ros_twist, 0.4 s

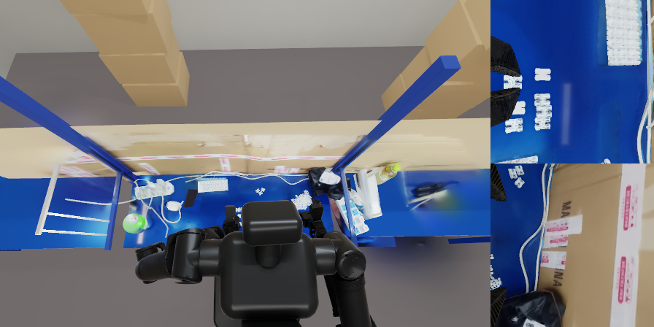R 263 -221 183, 80 13 -59, 15 -99 -1, 95. L 197 131 29, 47 0 -88, -1 -100 0, 15. Camera 15 55 1390, 34 0 -94, -2 -100 -1

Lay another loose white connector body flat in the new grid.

right_twist: {linear: {x: 0.000, y: 0.000, z: 0.000}, angular: {x: 0.00, y: 0.00, z: 0.00}}
right_gripper: {position: 0.095}
left_twist: {linear: {x: 0.002, y: 0.000, z: -0.007}, angular: {x: 0.00, y: -0.01, z: 0.04}}
left_gripper: {position: 0.009}
